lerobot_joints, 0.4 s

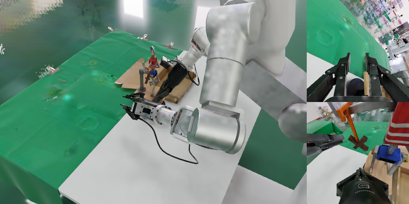R joints 27 21 -148 108 10 -59 125, 321 60 131, 41 42 -81, 49 -85 -19, 0. L joints 2 -53 138 -98 98 37 82, 392 196 210, 90 -26 -35, 8 -68 72, 31. Camera -159 901 1033, 37 -63 -68, -86 -50 0
{"right_j1.pos": 26.7, "right_j2.pos": 21.0, "right_j3.pos": -148.5, "right_j4.pos": 107.7, "right_j5.pos": 9.6, "right_j6.pos": -59.4, "right_j7.pos": 125.1, "right_grip.pos": 0, "left_j1.pos": 2.1, "left_j2.pos": -53.0, "left_j3.pos": 137.8, "left_j4.pos": -97.7, "left_j5.pos": 97.6, "left_j6.pos": 37.1, "left_j7.pos": 81.6, "left_grip.pos": 26}

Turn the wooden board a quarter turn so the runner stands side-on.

{"right_j1.pos": 24.3, "right_j2.pos": 25.1, "right_j3.pos": -148.0, "right_j4.pos": 111.3, "right_j5.pos": 9.7, "right_j6.pos": -58.8, "right_j7.pos": 125.5, "right_grip.pos": 0, "left_j1.pos": 2.1, "left_j2.pos": -53.0, "left_j3.pos": 137.8, "left_j4.pos": -97.7, "left_j5.pos": 97.6, "left_j6.pos": 37.1, "left_j7.pos": 81.6, "left_grip.pos": 25}
